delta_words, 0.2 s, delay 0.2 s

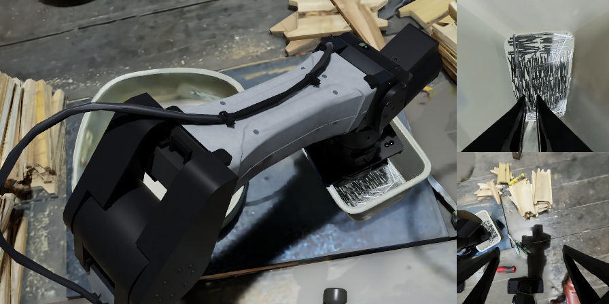R 288 403 251, 2 88 48, 100 1 -6, 98. L 43 673 288, -3 100 7, 92 0 40, 18. Camera 719, -15 89 43, 99 17 0

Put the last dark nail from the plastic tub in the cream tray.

R right 0 L left 1 down 7 tipaway 0 close 1
